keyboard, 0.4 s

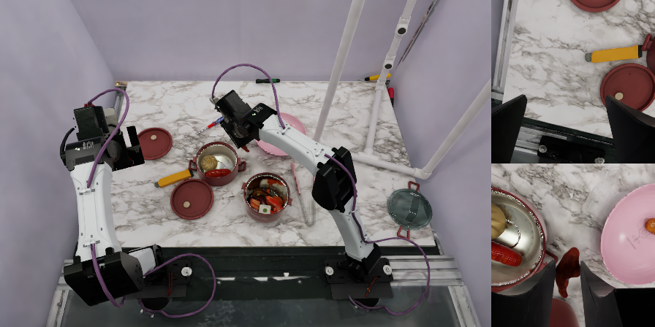R -2 843 568, -18 84 52, 80 -18 57, 28. L -334 747 422, -16 83 54, 96 0 29, 86. Camera 972, 1 87 49, 100 -1 0

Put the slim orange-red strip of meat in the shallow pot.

R> a37 f17 s19 k1 q10 j3 x8
